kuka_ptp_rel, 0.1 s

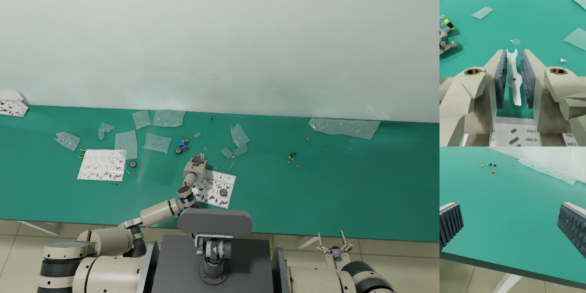R joints 52 -108 92 118 -63 13 -150, 226 -454 118, 94 -1 -35, 9 -95 29, 76. L joints -124 -108 153 -72 39 69 -64, 572 104 51, 79 -11 -61, -14 -99 0, 13. Camera -28 -13 1274, 48 2 -88, 5 -100 0

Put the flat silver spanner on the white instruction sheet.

L: PTP_REL {A1 3.21, A2 1.53, A3 2.18, A4 -4.85, A5 1.95, A6 2.80, A7 0.23}
L: GRIP(0.0)
